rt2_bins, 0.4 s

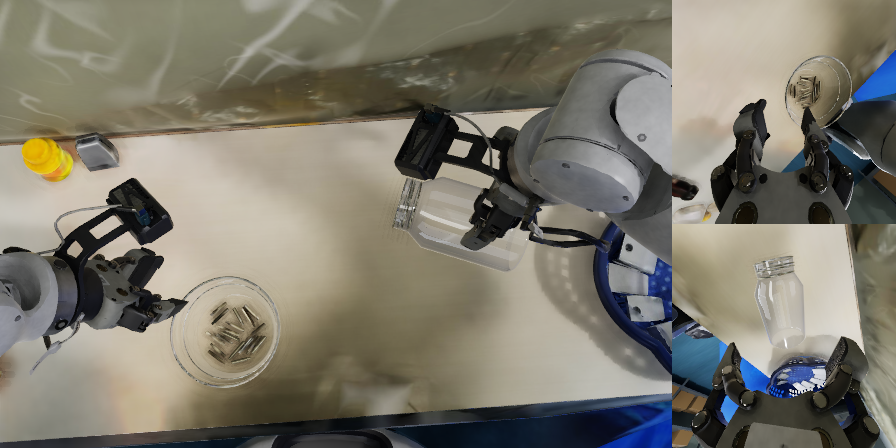R 435 -170 162, 11 10 -99, 90 -43 5, 121. L 328 210 110, 17 -43 -88, -67 -71 22, 45. Camera 233 3 797, 25 0 -97, 1 -100 0

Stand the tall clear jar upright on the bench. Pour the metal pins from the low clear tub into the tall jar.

0 128 131 116 117 140 142 0 128 126 121 130 135 124 160
